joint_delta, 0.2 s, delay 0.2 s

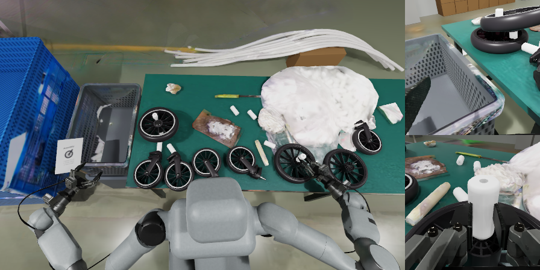R joints 12 -33 -83 93 87 32 -58, 303 -516 112, 84 49 -23, 50 -87 0, 22. L joints 122 -42 -98 -85 -58 3 74, 302 567 147, 83 -49 -27, -51 -86 0, 100. Camera -27 39 1182, 42 -3 -91, -5 -100 0

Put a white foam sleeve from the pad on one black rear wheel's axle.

R528502478493485496502478
